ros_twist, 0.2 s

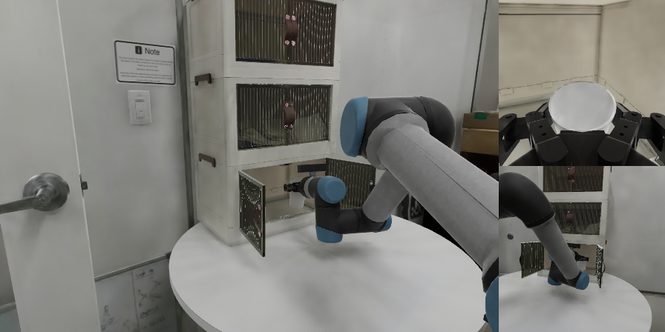R 886 -251 145, 91 -34 -24, -35 -94 0, 60. Camera 38 497 471, 83 -52 -21, -53 -85 -1

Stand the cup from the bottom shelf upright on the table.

twist: {linear: {x: -0.233, y: 0.019, z: 0.023}, angular: {x: 0.14, y: 0.33, z: -0.31}}
gripper: {position: 0.020}
